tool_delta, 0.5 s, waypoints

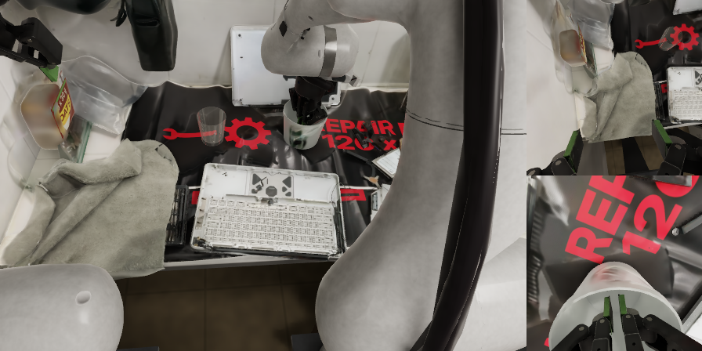R 146 648 729, 0 100 -1, 51 -1 -86, 12. L -318 324 441, -3 90 43, 100 0 7, 87. Camera 694, 5 76 65, 100 -6 0

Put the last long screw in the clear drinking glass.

R469504415501496509501 L500500500500500500501
